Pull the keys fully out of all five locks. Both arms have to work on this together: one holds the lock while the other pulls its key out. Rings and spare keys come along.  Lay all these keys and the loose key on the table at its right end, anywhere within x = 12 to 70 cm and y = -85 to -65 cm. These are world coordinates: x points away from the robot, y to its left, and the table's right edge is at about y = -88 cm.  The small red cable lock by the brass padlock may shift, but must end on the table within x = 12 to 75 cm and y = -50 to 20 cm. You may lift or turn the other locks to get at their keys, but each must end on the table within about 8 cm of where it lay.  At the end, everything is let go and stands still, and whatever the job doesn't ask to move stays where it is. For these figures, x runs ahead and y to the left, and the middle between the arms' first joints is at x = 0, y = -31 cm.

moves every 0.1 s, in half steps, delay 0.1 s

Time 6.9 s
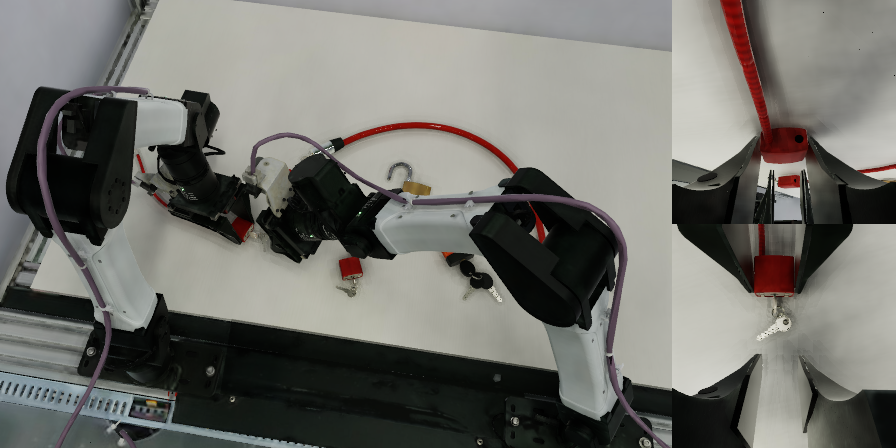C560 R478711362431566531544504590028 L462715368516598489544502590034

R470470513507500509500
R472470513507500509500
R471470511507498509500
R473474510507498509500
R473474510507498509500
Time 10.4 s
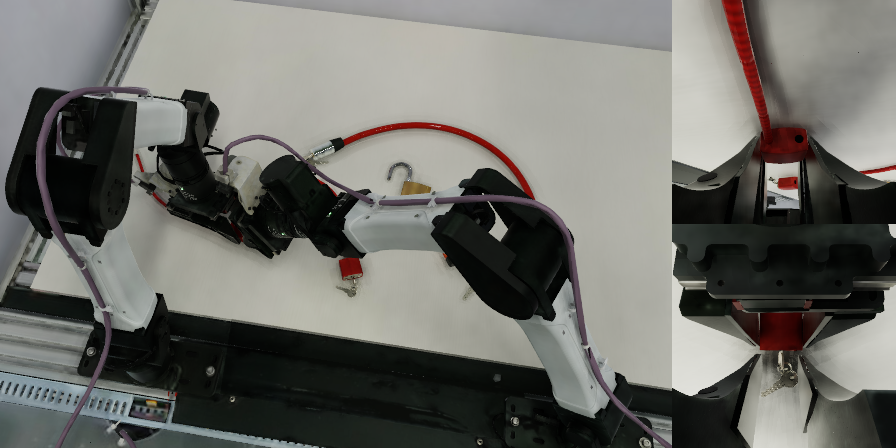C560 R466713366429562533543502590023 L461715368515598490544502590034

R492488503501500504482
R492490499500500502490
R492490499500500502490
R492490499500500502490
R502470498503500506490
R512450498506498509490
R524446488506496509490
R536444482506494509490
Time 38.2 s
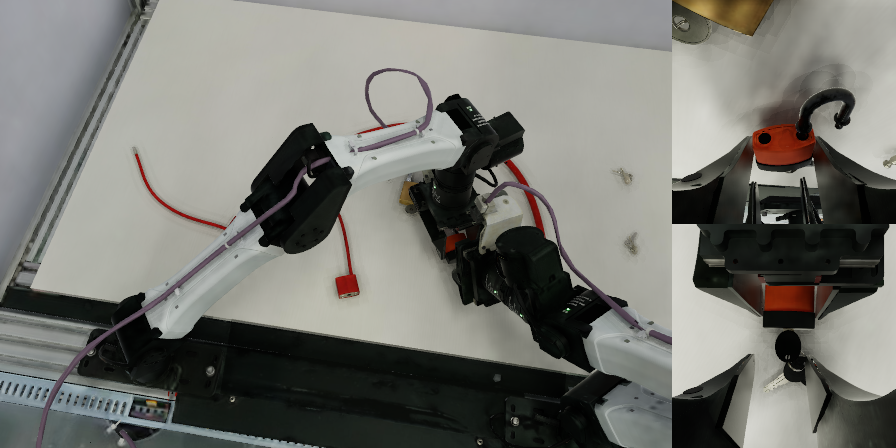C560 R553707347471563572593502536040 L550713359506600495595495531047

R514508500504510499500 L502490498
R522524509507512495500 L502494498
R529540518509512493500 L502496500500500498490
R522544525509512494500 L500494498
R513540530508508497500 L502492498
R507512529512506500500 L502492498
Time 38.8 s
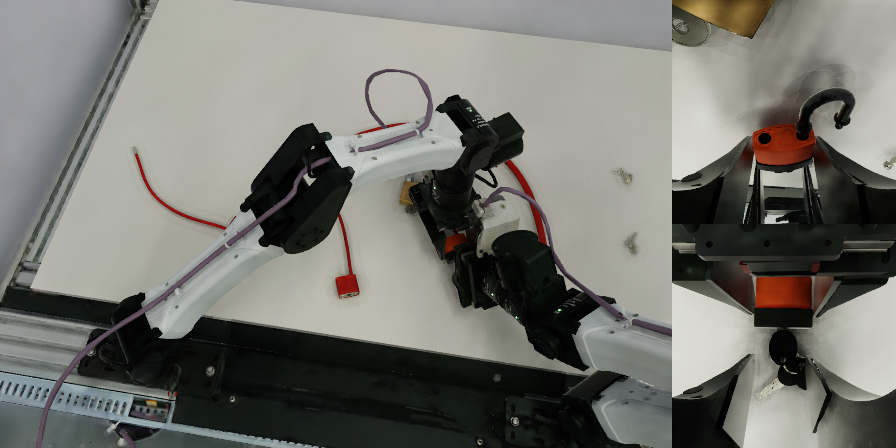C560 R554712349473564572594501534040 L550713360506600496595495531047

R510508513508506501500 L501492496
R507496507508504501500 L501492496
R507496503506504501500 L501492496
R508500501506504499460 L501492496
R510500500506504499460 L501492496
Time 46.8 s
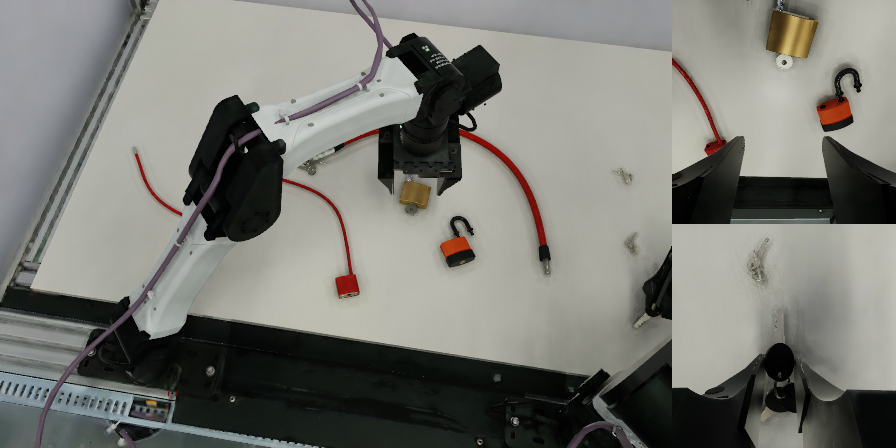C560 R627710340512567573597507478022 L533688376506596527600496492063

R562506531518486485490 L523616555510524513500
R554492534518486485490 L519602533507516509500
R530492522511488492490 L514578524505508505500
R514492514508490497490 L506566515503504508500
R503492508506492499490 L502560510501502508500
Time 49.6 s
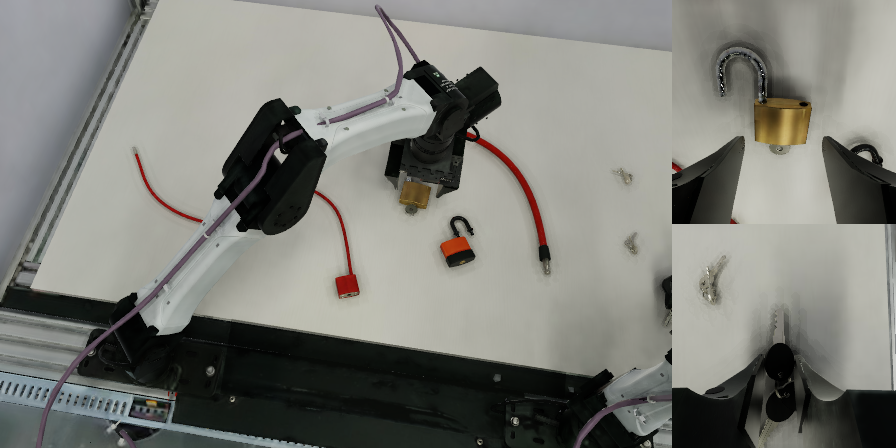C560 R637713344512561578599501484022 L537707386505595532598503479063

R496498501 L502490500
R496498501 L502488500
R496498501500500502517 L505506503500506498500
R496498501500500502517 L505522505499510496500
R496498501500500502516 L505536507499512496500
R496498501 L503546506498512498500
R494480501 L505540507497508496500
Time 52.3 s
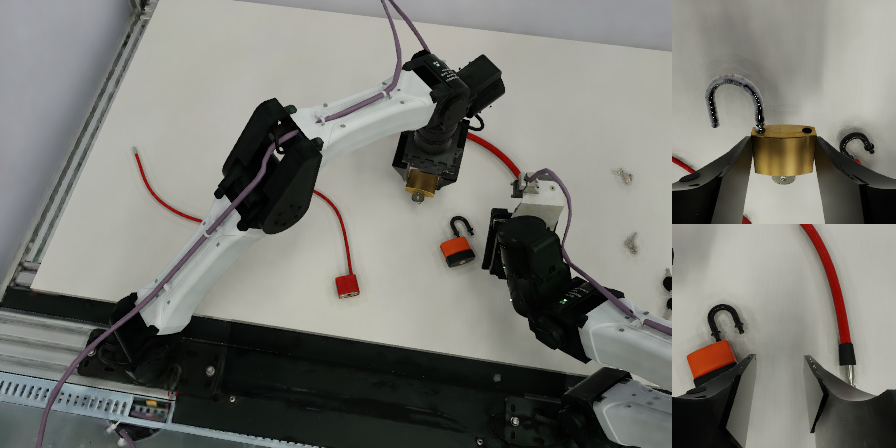C560 R566700358511549586599495490037 L538703387508595531596501471048

R378448558543536505500 L502454500501500492490
R378456558542534508500 L508484511505498493490
R384466559537532506500 L507512517507498495490
R418488560529528505500 L509512517507498495490
R449504559523524502500 L507510517505498495490
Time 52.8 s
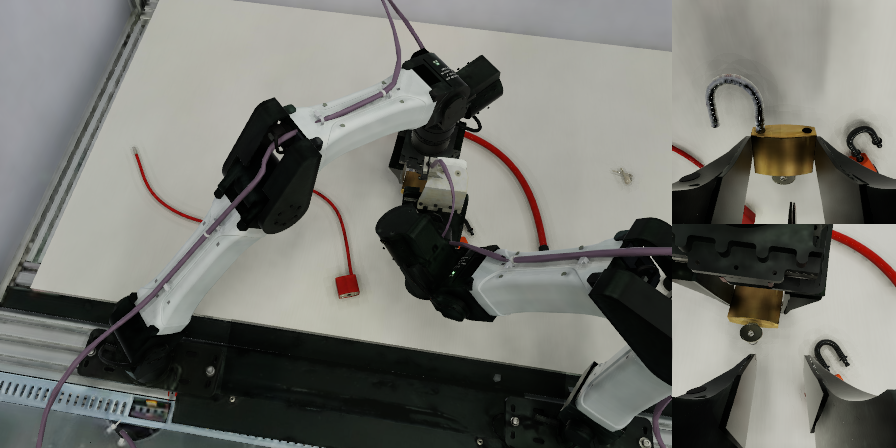C560 R537698369517537592598497483037 L537704386506595529596503471048

R487508549517520503500 L509494517507498495490
R508506537514518502500 L509490517507498495490
R518494523514516502500 L509490517507498495490
R519486517512514502500 L506490515507498495490
R516484512512512500500 L506490513505498495490
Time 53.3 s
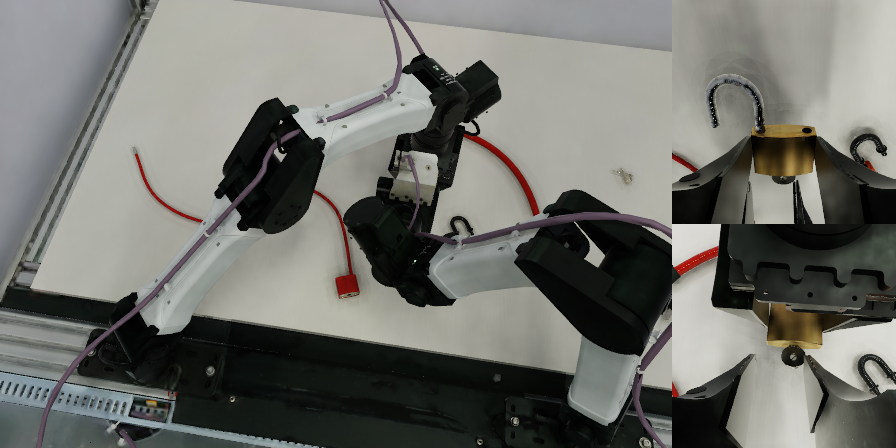C560 R531702376520533592598499479037 L537705386506595530596503471048

R515484508510512498500 L508490511505498495490
R517486505510512496500 L508490511505498495490
R519488505508512497500 L508490511505500495490
R519488505508512497500 L508490511505500495490
R519488505508512497500 L508490511505498495490
R519488505508512497500 L508490511505498495490
R519488505508512497500 L508490511505500495490
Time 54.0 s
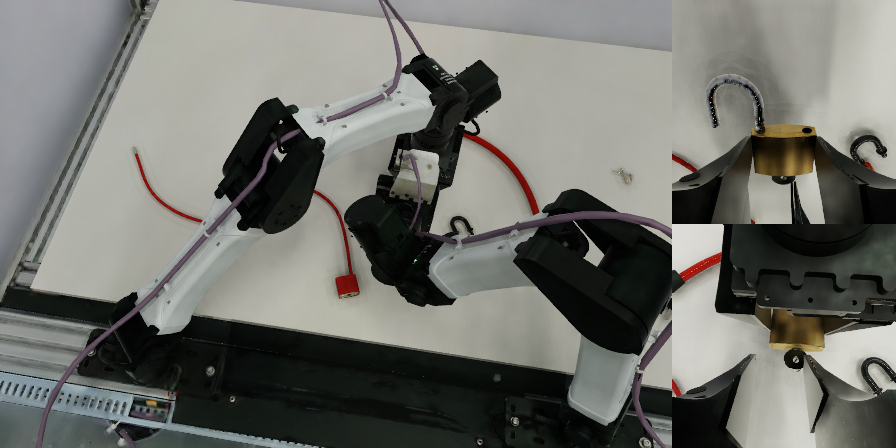C560 R530701377520532593598501478037 L537705386506595530596503472048

R517490503508512497500 L508490511505498495490
R512492502506508497500 L508490511505498495490
R508494501504506497500 L508490511505500495490
R506498501 L508490511505498495490
R504498499 L508490511505498495490
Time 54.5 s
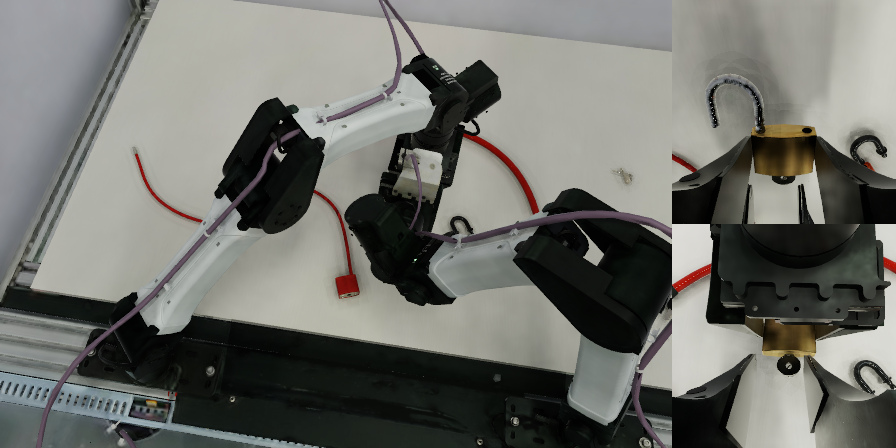C560 R532700377524530592597501475037 L537705386506595530596503472048

L508490511505498495490
L508490511505500495490
L508490511505500495490
L508490511503498495490
L506490509
L506490509
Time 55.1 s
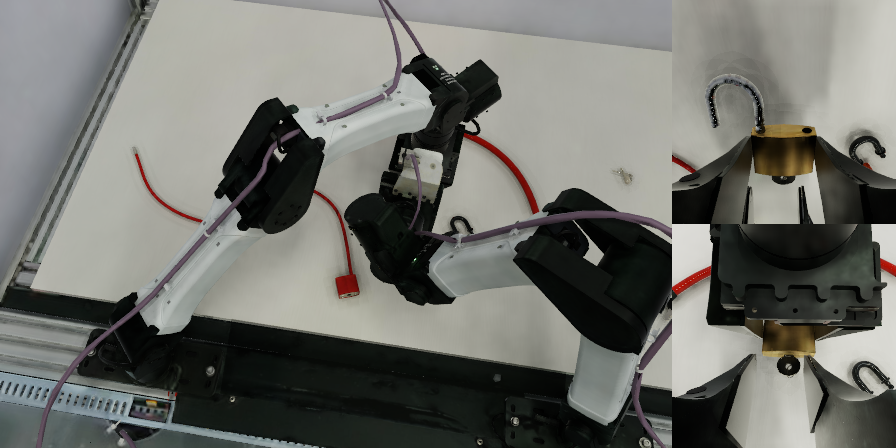C560 R532700377525529592596501474037 L537705387506595530596503472048

L506488509
L506488509
L506488509
R506522489 L503492506502500498490
R513542478497498496500 L502496502
R516552487 L502496502
R522554501495498497500 L502496502
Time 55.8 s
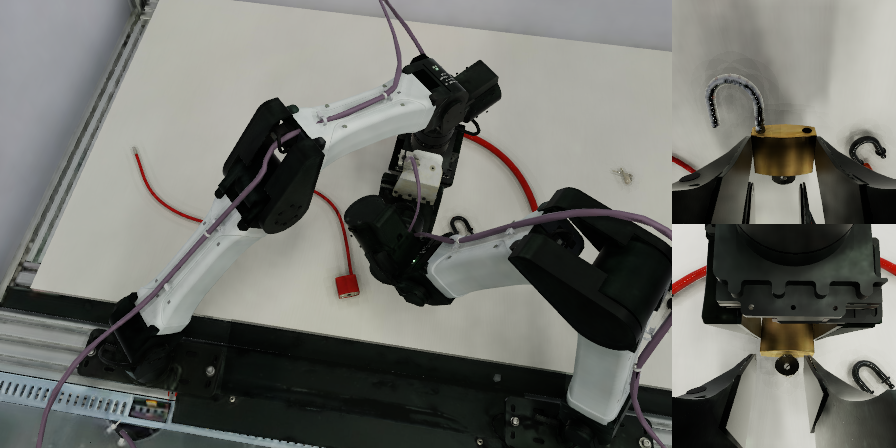C560 R533702377526529592596500473037 L537706387506595530596503472048

R515536504 L502496502
R509518503 L502496502
R502502502501496504500 L502496502
R496494503501498504500 L502496502
R498498500500498502462 L500496502
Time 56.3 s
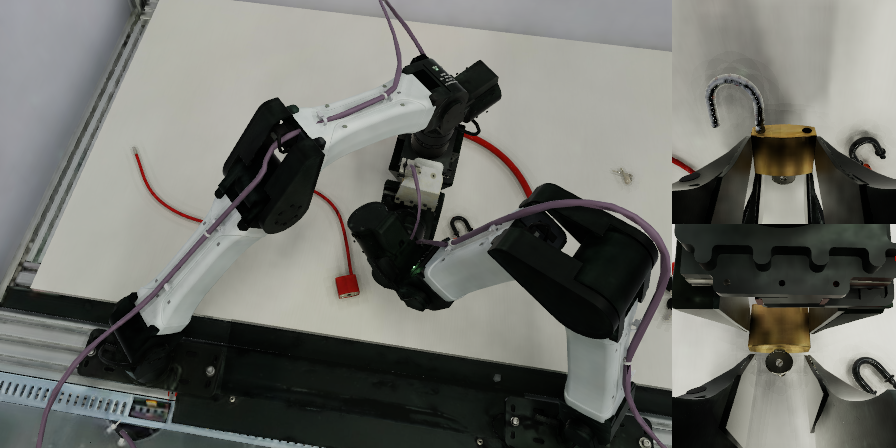C560 R534706378527528592596499472037 L537706387506595531596503472048

R500498500500498502462 L500494502
R500498500498498502474 L500494502
R500498500500498502481 L500494502
R500498500500498502481 L500494502
R500498500500498502481 L500492502
R501496478 L500492502
R503494457498498500490 L500492502
R499488441 L500492502
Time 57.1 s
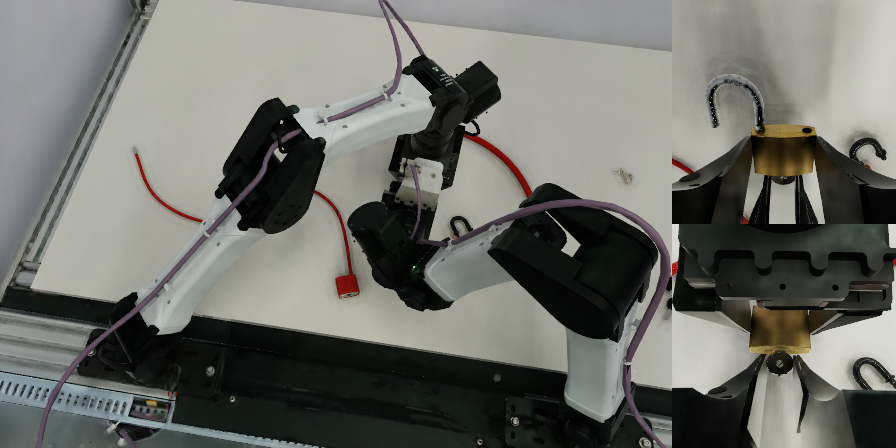C560 R534706378527528592596500472020 L537706387506595531596503471048

R499482427 L500492502
R496476438500502500490 L500492502
R502480451 L500492502
R513492468 L500492502
R513496478 L500492502
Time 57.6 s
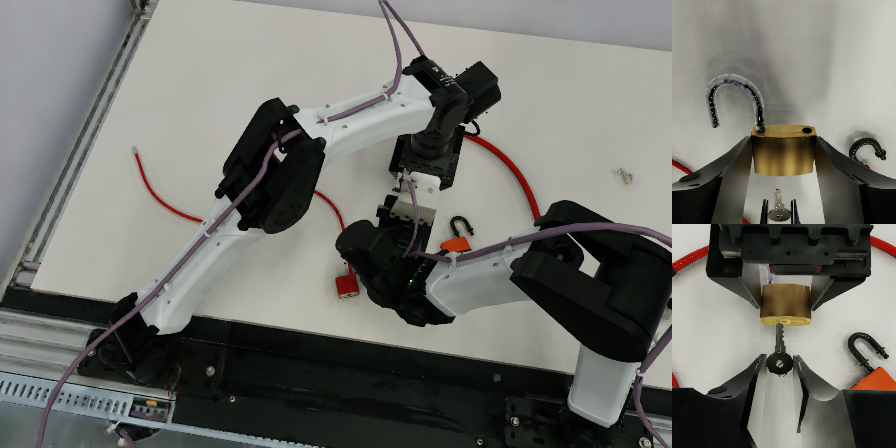C560 R531702369525528593596501474020 L537706387506595530596503471048

R505496491 L500492502
R498496500500500502490 L500492502
R494494501 L500492502
R494494501 L500492502
R494494501 L500492502
R494494501 L500492502
R494494501 L500492502
R496494501 L500492502
R496494501 L500492502
R496494501 L500492502
R496494501 L500492502
R496494501 L500492502
R496494501 L500494502
R494494501 L500494502
R494494501 L500494500
R501482496 L500494500
R508468489 L500494500
R561454504498500502490 L500508502
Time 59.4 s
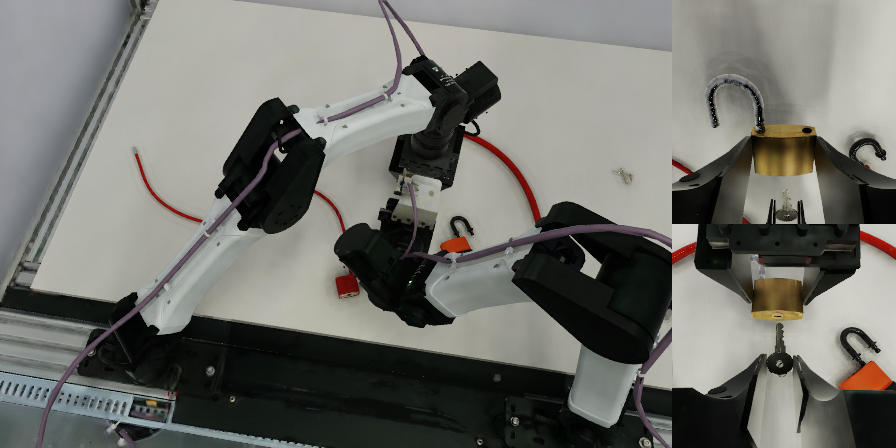C560 R532702368527529592596499472020 L537706387506595531596503471048

R614446518494500503490 L501522504
R660474539488500500490 L501536504
R671502560482498501490 L503544506
R646526568480490501490 L505544507
R628538567478482501490 L507544509504500497490
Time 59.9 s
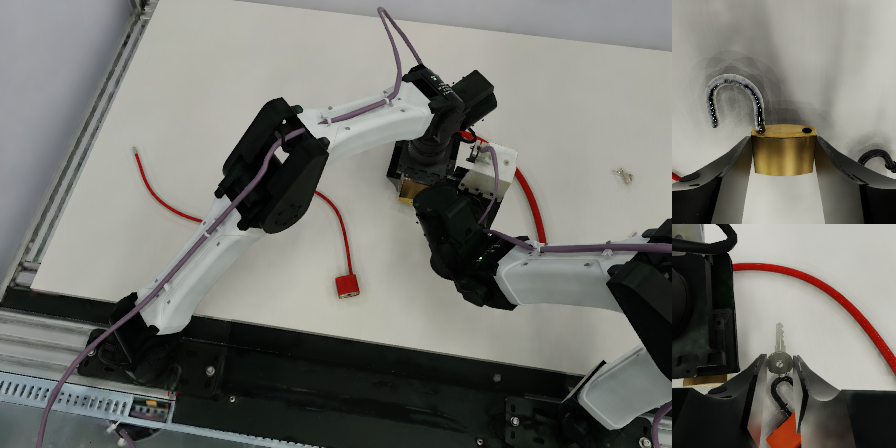C560 R559694376534532588593503463020 L537711387506595530596503472048

R620534568478478503490 L505536507
R619530572481476505490 L503528506
R622534578481476507490 L503516504502500500519
R621530588481476509490 L502508502500500500519
R621518600485476510490 L500502500500500500518
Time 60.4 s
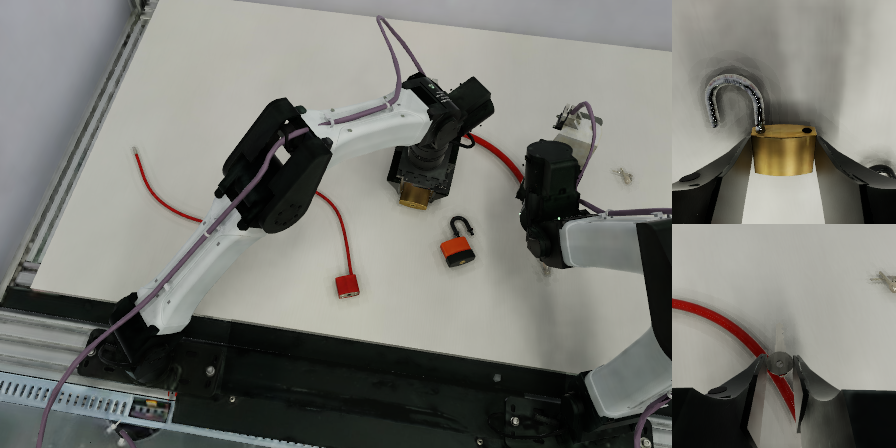C560 R592701388537545581591499459020 L538714388508594532596502472056

R623516600487476510490 L498498498
R613526587485476508490 L498472498
R605538574483476509490 L497446496
R578552557485478508490 L488398502498504502500
R560560547487478508490 L479362505496510503500
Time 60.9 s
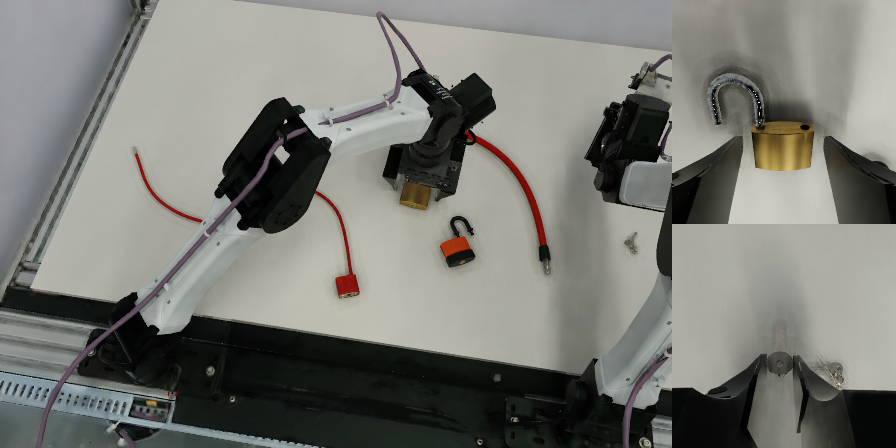C560 R622704405535552578591500459020 L538711388508594533596501472066

R533560531491480506490 L427382524493534505491
R520556523495482505490 L374420538487558510491
R503532516499486504490 L329478545480582517483
R496510515503488504490 L319512557479596520489
R492498513505490503490 L343540555478602516485
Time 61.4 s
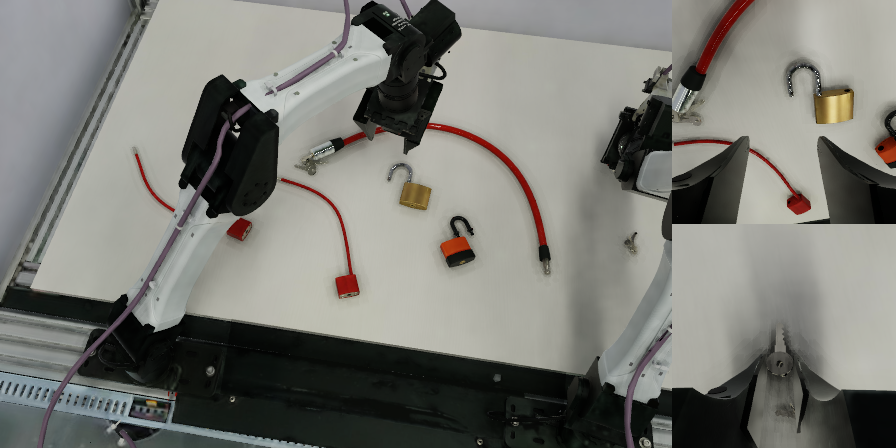C560 R631714409530557576593500463020 L520690399513594531588503453052

R490498512505490503490 L372552549482606511492
R492498511504492501490 L429568527485586504493
R492498511504492501490 L471582511486566500500
R494498511504492501490 L510588496488544498500
R494498511504492501490 L525592494487530496500
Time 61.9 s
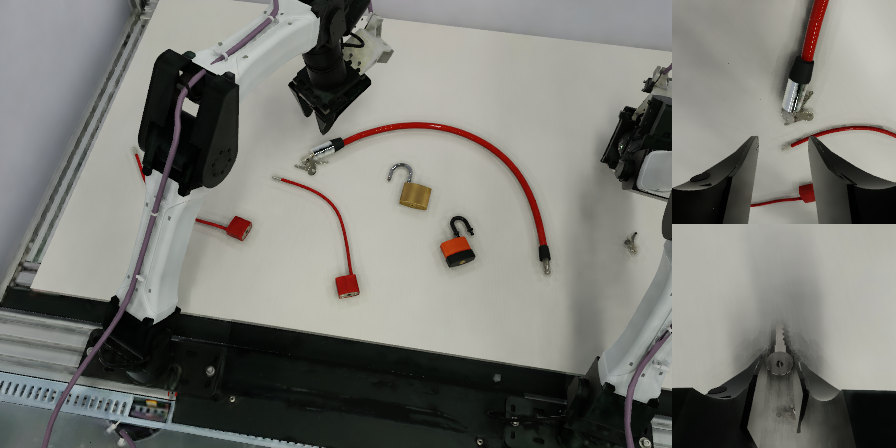C560 R630714410529557577593500464020 L496695411516597519561506421040

R494498511504492501490 L529582489487518496500
R494498511504492501490 L524574484485512496500
R494498511504492501490 L521562478484510499500
R493498509504494501490 L521554478484508499500
R495498507504496501490 L519552477484508499500
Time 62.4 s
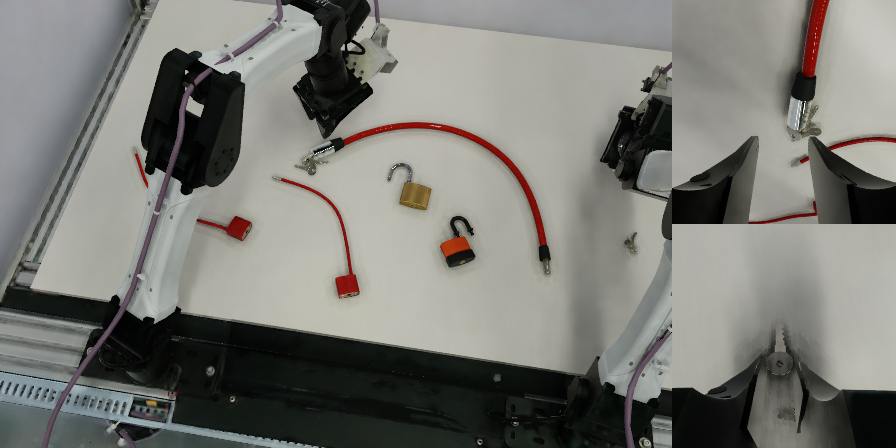C560 R630714410528557577594500466020 L497700412518596520555507417040

R497498505 L519552477484508499500
L519548477484508499500
L519548477484506499500
L519548477484506499500
L521548476483506497500
L519548477484506499500
L519548477484506499500
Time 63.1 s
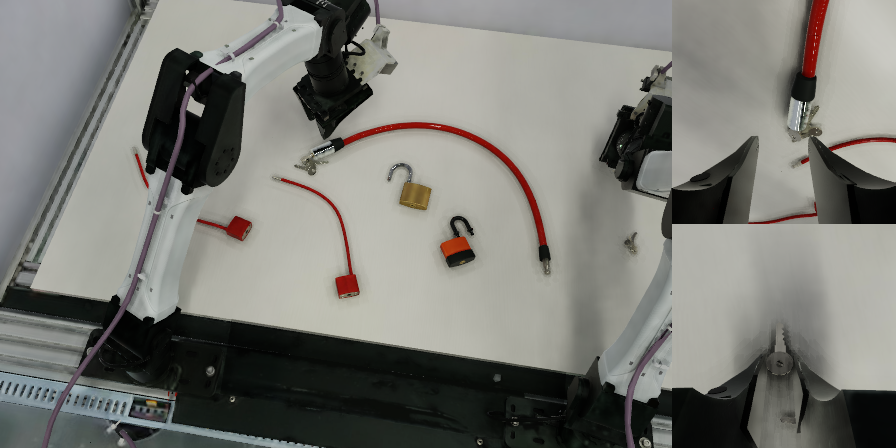C560 R630714411527556578594501467020 L497700412518597519555507417040

L519548477486506498500
L519548477486506498500
L519548477484506499500
L518548475484506499500
R500500500 L500500500500500500500
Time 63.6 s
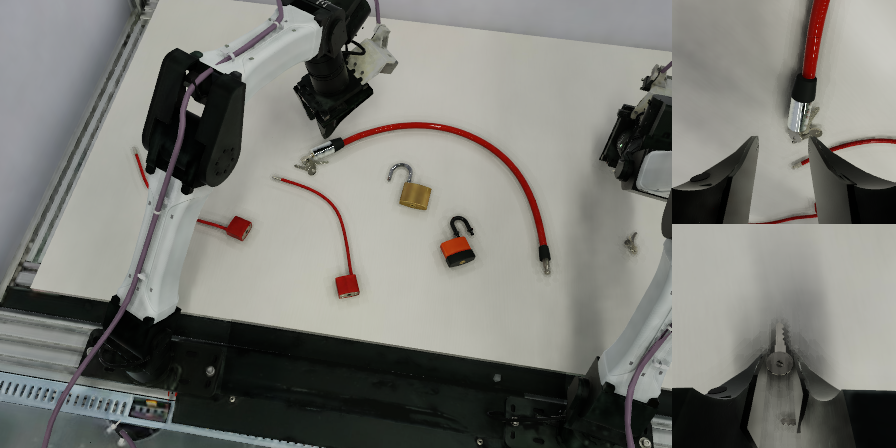C560 R630713411527556579595501467020 L497700413518596520555507417040

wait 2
L504502497
L506502497
L505502495
L521540476485512496500
L534576458473522494500
L537596454471526495500
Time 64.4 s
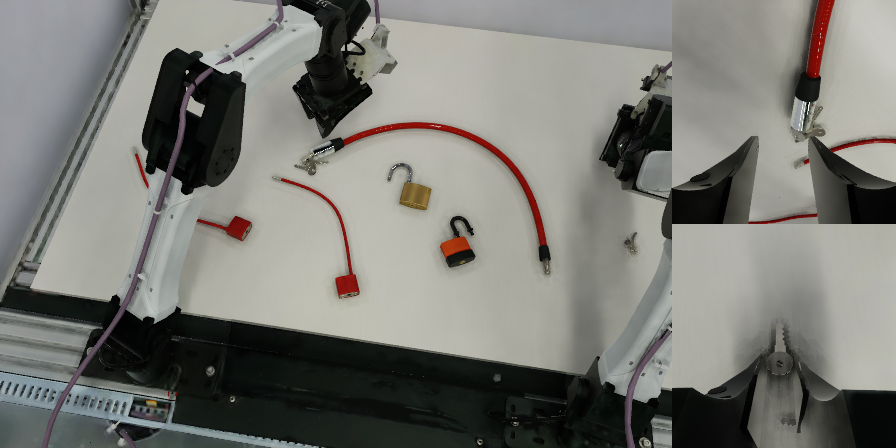C560 R630713411527556579595501467020 L497700413517596520554508416040

L537616450469526495500
R500500500500500500516 L529616455473520498500
R500500500500500500516 L524606460477514498500
R500500500500500500514 L521588468484510499500
L518580473486508498500
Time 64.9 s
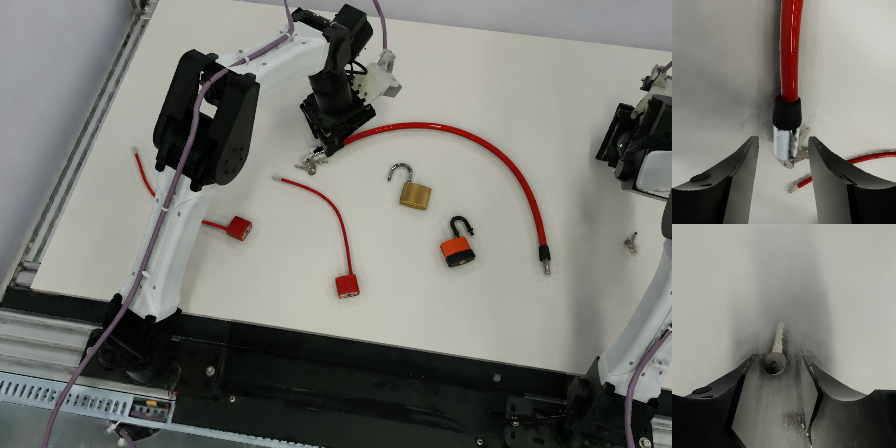C560 R630713411527556579595501467034 L499711410520597511547500412040

R494470499 L516570471486508498500
R488442498 L514564472486506498500
R442408493502500500500 L511544470484506501500
R399372490508500497500 L511528470484506501500
R344386486514500496500 L505518481490504500460
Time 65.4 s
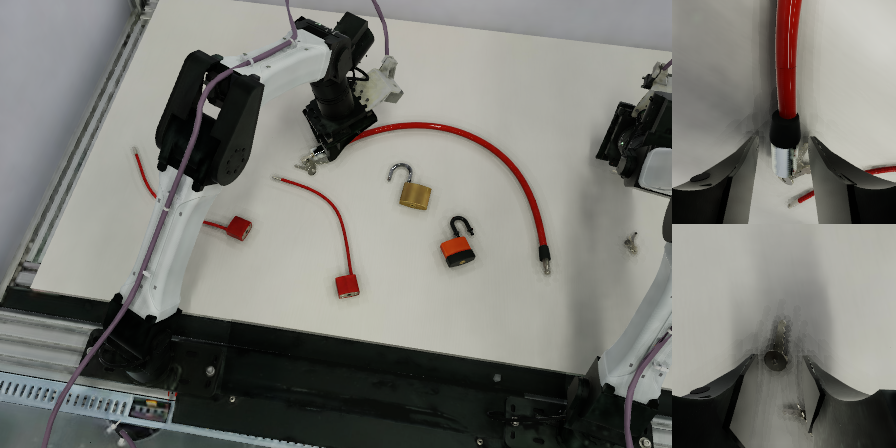C560 R627709411526557578595501467034 L500713410521597511546500411040

R305432472512500496500 L500512490494502501460
R298498453504504497500 L502512489496502501473
R311528447502510498500 L502512489496502501478
R324518453508516497500 L502512489496502501478
R332494460515518496500 L502512489496502501478
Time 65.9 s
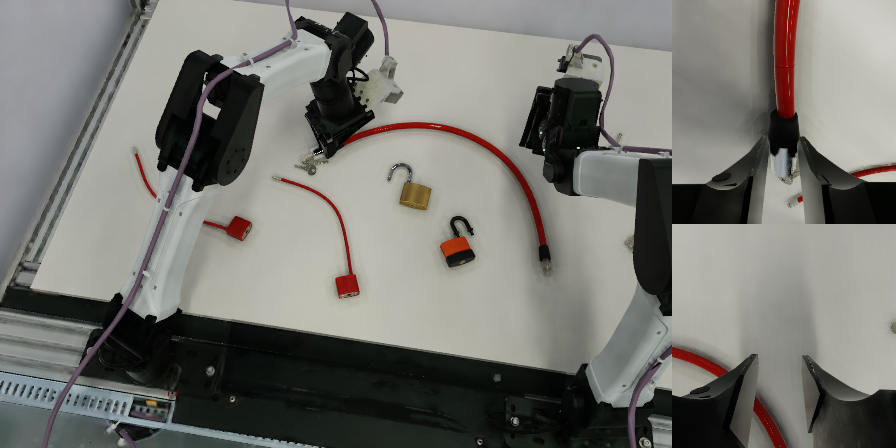C560 R587699408520552583597500477034 L500713410521597511546500411023

R333482466522520497500 L494508485492490501490
R335488465519520495500 L485502482488476504490
R337494467519520495500 L477498481488464504490
R336496473517522495500 L471494482489454506490
R337496469517522493500 L463488486489448506490
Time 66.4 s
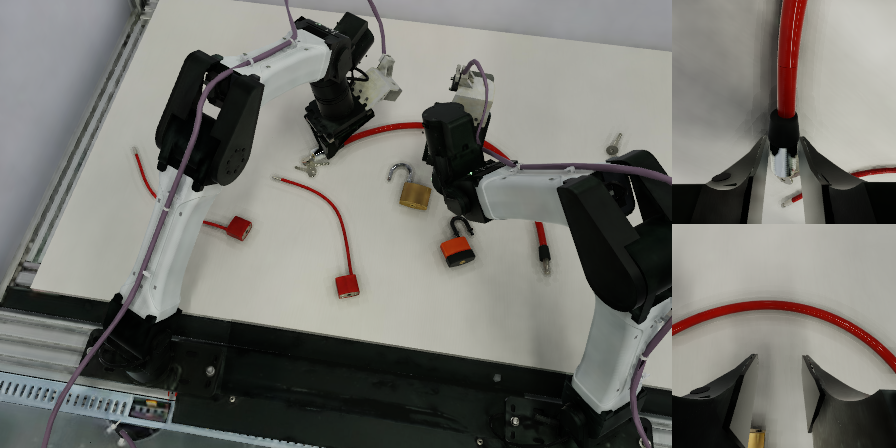C560 R547698403519543588598501478034 L500713409521597511553499415023

R339498467515522494500 L462484492491446506490
R346502464513520490500 L461476496493444505490
R354506460510520488500 L463472498495444505490
R372508462508518487500 L467470499497448505490
R387510463508518485500 L472470500498452502490
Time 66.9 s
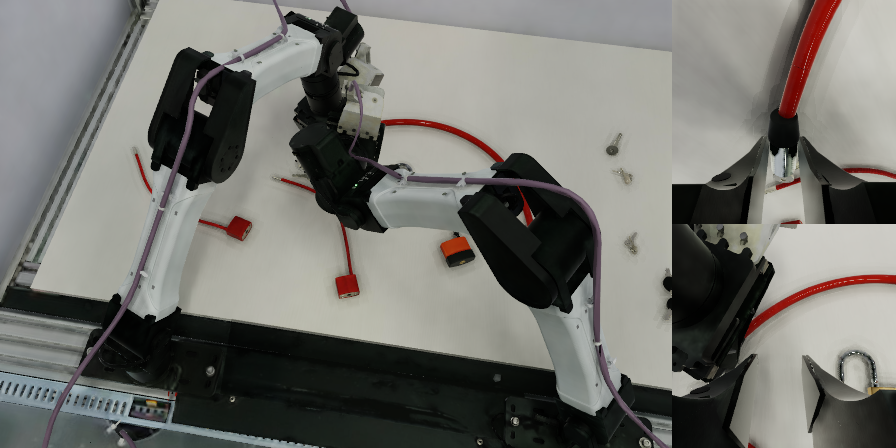C560 R508697400521534592597505476034 L496711410515598514574498432023

R404516469506514485500 L480476499498464502490
R405518477506510489500 L497482492496476499490
R441528487502510486500 L498488490496486501490
R470536501499512482500 L499490492496490501490
R506542509499512482500 L502500500500496500490
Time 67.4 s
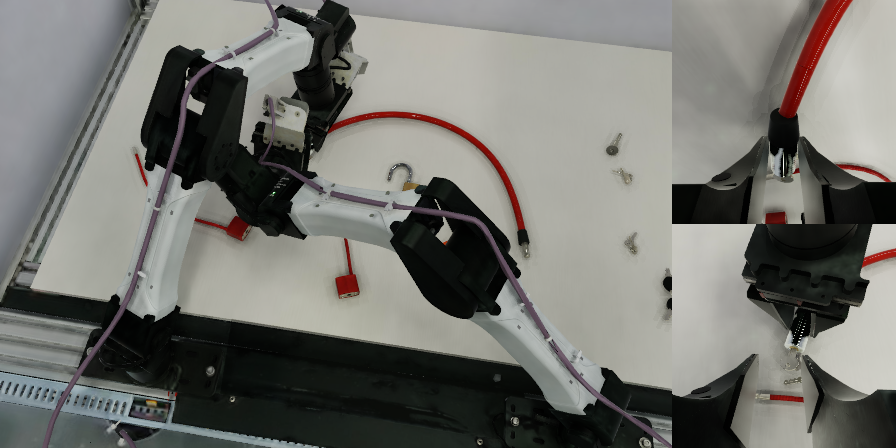C560 R483699399521530593597508475034 L493709410512598516583499444023

R520538511499510482500 L503510506504498499490
R531526505499510484500 L503510506
R529510504502510486500 L503510506
R525500502502508488500 L503504506
R522496501502508488500 L503500506
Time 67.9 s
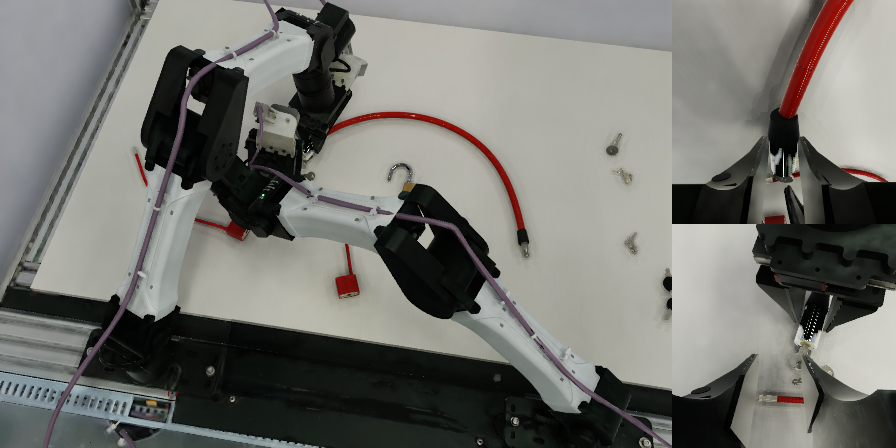C560 R481706401523531592596505474034 L493711411512598516583499445023

R522496499502508488500 L503500504
R522496499502508488500 L503500504
R524498496502508488500 L503500504
R524500496502508488500 L503500504
R524500496502508488500 L503500504
R524500496502508488500
R524500496502508488500
R524500496502508488500
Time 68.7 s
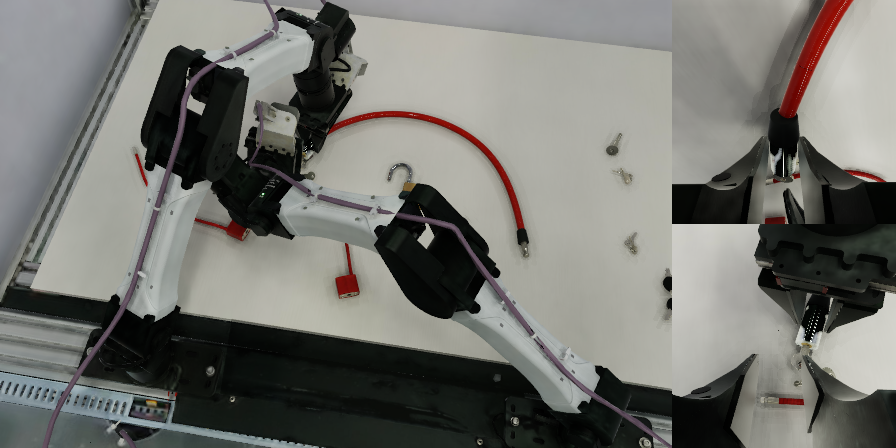C560 R481705401524531592596505474034 L493711411513598517583499445023

R522502497500506488500
R518504497498504488500
R514506496498502490500
R512506496499502492500
R510506496499502494500
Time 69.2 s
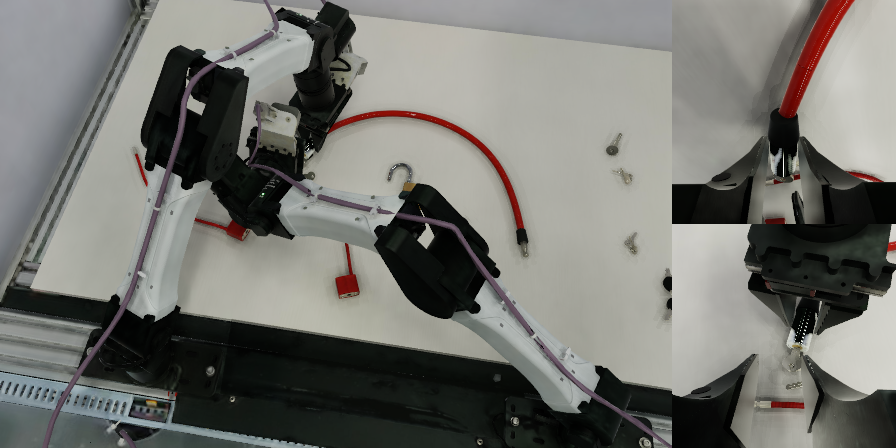C560 R483704401527528592596502471034 L493711411512598518584499445023

R508508499
R506508497
R506508497
R506508497
R506508497
R506508497
R506508497
R506508497
R506508497
R514516496495500497500 L502502498
R519522495496498499500 L504502497500502498490
R525542502495498497500 L504502497
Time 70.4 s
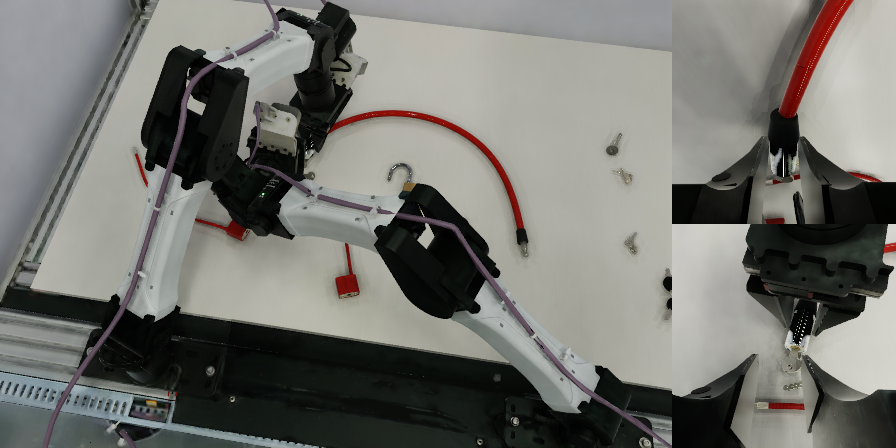C560 R484705401528528592596501471034 L493711411512598518584499445023

R522552513495498497500
R505522519
R497512517501498508500 L499502496
R491502509501498506500 L499502494
R485492506503498508500 L497502494
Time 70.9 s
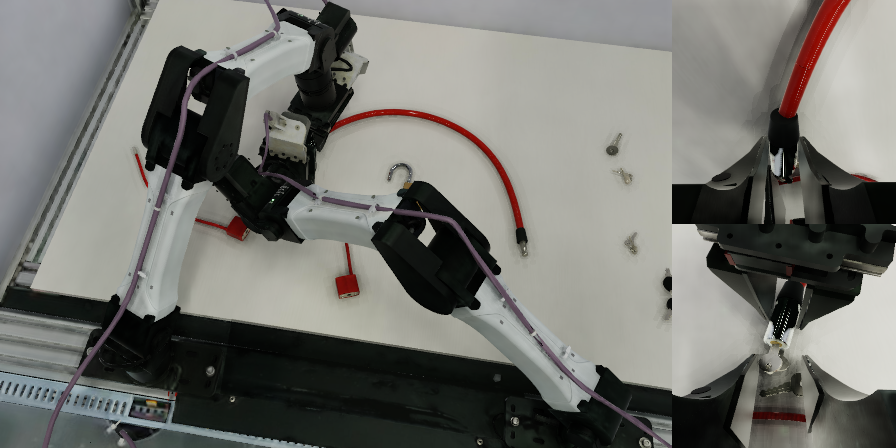C560 R489711402530529591595496469034 L494711412513597518584499445023

R485490506503498508466 L497502494
R485488506503498508466 L497500496
R488488504503498506477 L493500497
R490490504503498504484 L489500498
R490490504503498504484 L489500498
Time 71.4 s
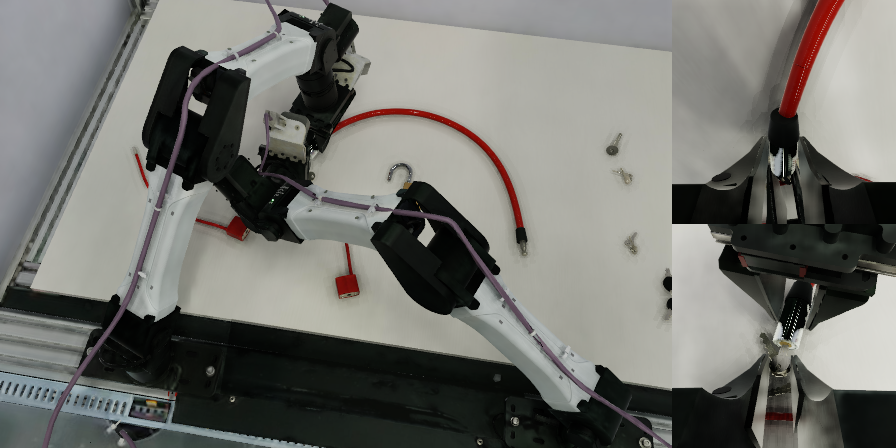C560 R488711402530529591595497470016 L495711411514597518584498445023

R490490504503498504484 L489500498
R484488488 L489500498
R477486471503500506490 L489500498
R469480458 L489500498
R466474449 L491500497
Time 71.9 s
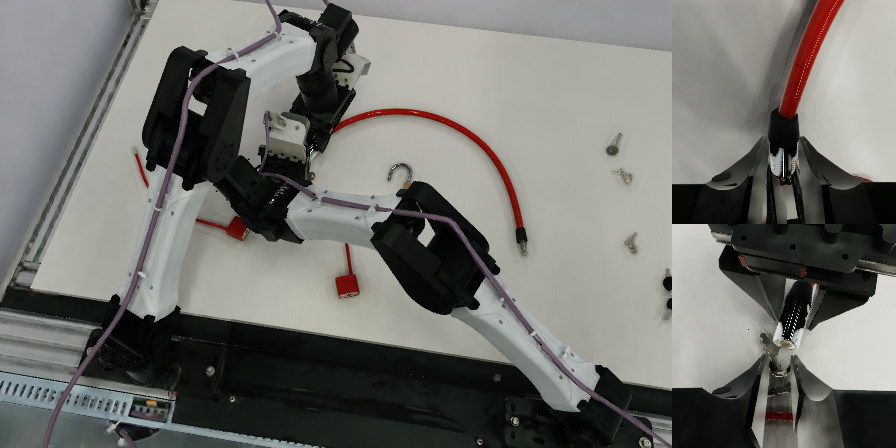C560 R488712402530529591595498470016 L495711411514597518584498445023

R464468449 L492496501
R466464455 L495496505
R481474471 L495496505
R496484485 L495496505
R499492496 L495496505
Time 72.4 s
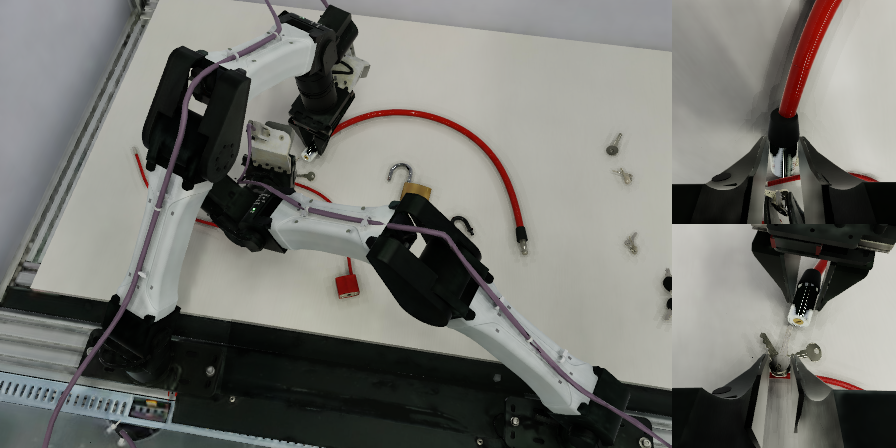C560 R482708395529529591596498471016 L494711410514598516583498445023

R499490504 L497496505
R497488505 L497496505
R494490503 L497496505
R494492499 L497496505
R494492499 L499496504
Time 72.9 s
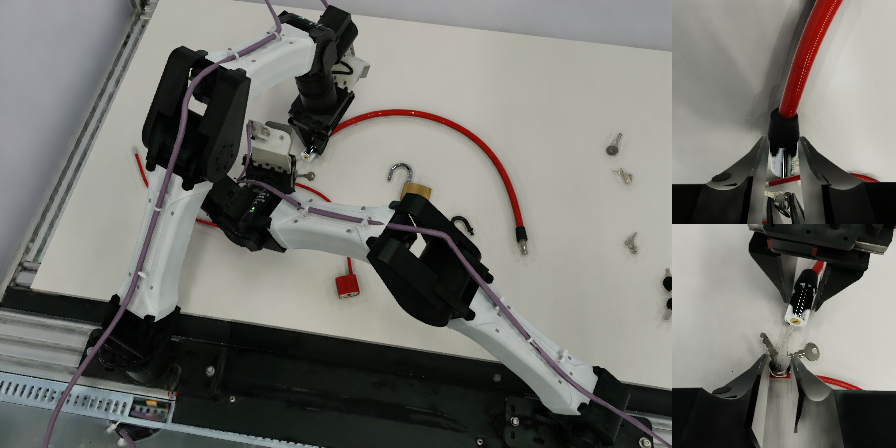C560 R482708395529529591595498470016 L494711410513598517583498445023

R496494499 L499496504
R496494499 L500496502
R496494499
R496494499
R496494499
R496494499
R496494499
R496494499
R496494501
R498494500
R498494500
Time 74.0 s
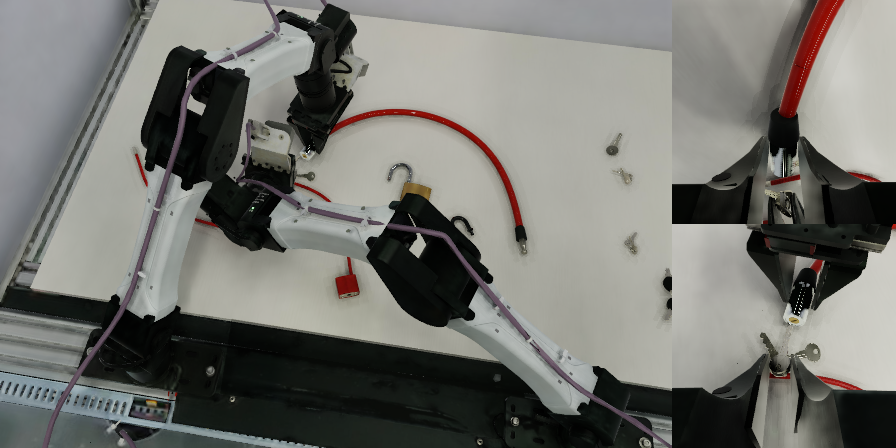C560 R482707395529529591595499470016 L494711411513598517583499445023

hold
hold
hold
R498496500
hold
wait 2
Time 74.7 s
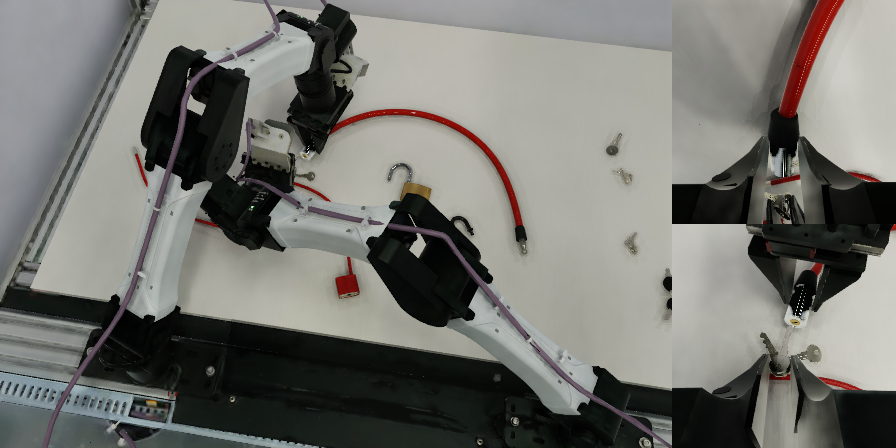C560 R482707395529529591595499470016 L494711411513598517583499445023

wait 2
R507486493498498500490
R514470486
R544458485
R573440486
R598412495499498508490 L504498501500510500490
R604394506503498516490 L508498499500520500490
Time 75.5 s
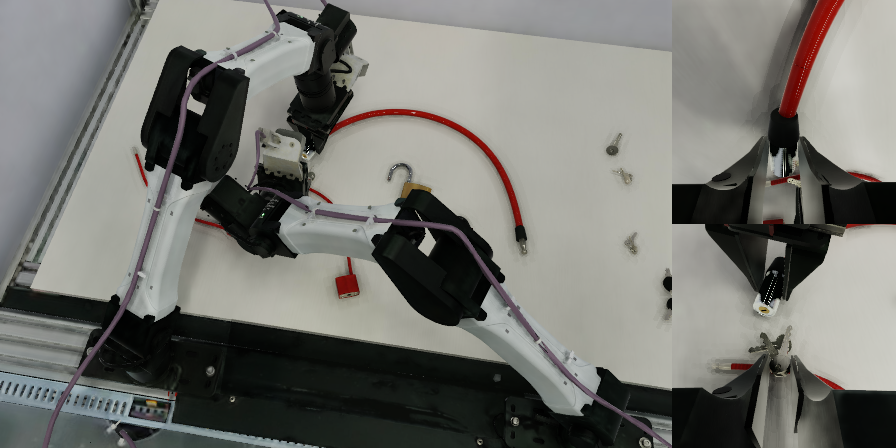C560 R491708391531530590595492470016 L494711411513598517583499445023

R625402521501498518490 L516498497500540500490
R640424526497496517490 L523498494500556498490
R657456534492492515490 L531498491500570498490
R669476542490490514490 L538504486497578496490
R672486550490488516490 L541510479495580497490
